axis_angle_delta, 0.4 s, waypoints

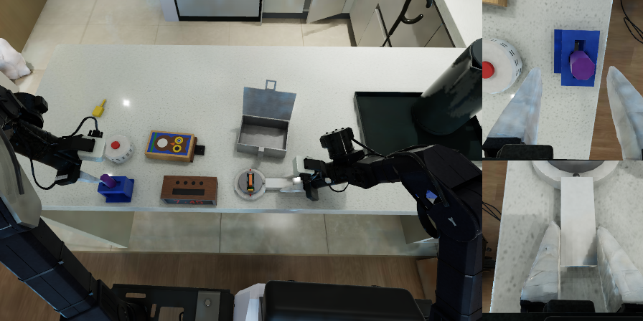R 331 -30 17, -3 82 -58, 100 4 1, 26. L 304 411 126, 3 -36 -93, -100 -7 0, 46. Camera 72 74 691, 43 2 -90, 4 -100 0

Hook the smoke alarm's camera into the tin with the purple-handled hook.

right position: -0.2 -0.1 -0.2; rotation: -0.65 0.70 -0.30 1.3; gripper: 0.0
left position: -0.8 -0.5 -4.3; rotation: -0.83 -0.13 -0.54 1.1; gripper: 4.5
